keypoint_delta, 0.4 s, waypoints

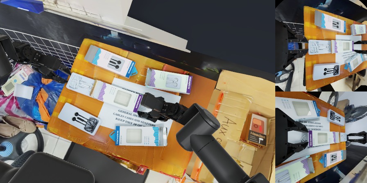R 26 981 149, -54 82 20, 36 1 93, 46. L -311 982 277, 42 89 -16, -35 0 -94, 29. Camera 1001, 0 98 21, 100 0 0

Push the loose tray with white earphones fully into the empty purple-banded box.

R500500500502500504498500496 L543502484516491497513491489
